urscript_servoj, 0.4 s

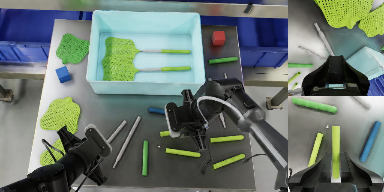R joints 24 97 -68 17 63 -85, 274 -111 55, -6 26 -96, 98 20 0, 12. L joints -56 69 -34 39 36 -30, 224 118 67, 55 -19 -81, 70 63 33, 0. Camera 16 9 842, 41 -2 -91, 2 -100 3
servoj([0.4196, 1.6899, -1.1950, 0.2973, 1.1043, -1.4823]) # right
rq_move(219) # right
servoj([-0.9789, 1.2116, -0.6019, 0.6815, 0.6231, -0.5279]) # left
rq_move(255) # left

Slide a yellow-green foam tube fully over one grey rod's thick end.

servoj([0.4196, 1.6899, -1.1950, 0.2955, 1.1043, -1.4823]) # right
rq_move(237) # right
servoj([-0.8782, 1.2048, -0.6114, 0.4419, 0.5329, -0.4202]) # left
rq_move(206) # left
